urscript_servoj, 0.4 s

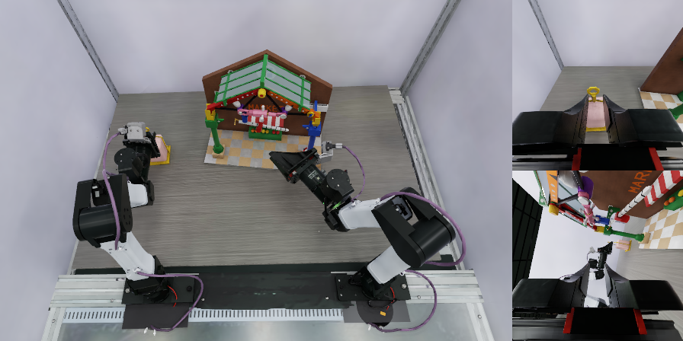R joints 32 90 24 75 -7 83, 318 -37 213, 76 63 15, 19 0 -98, 29. L joints 10 101 34 68 9 0, 460 365 141, 100 3 1, 3 -100 -1, 27. Camera -162 7 966, 50 1 -87, -1 -100 -2
servoj([0.5617, 1.5628, 0.4230, 1.3003, -0.1305, 1.4549]) # right
rq_move(170) # right
servoj([0.1737, 1.7549, 0.5878, 1.1856, 0.1603, 0.0063]) # left
rq_move(176) # left

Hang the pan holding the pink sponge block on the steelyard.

servoj([0.1767, 1.7652, 0.5956, 1.1791, 0.1407, 0.0003]) # left
rq_move(175) # left
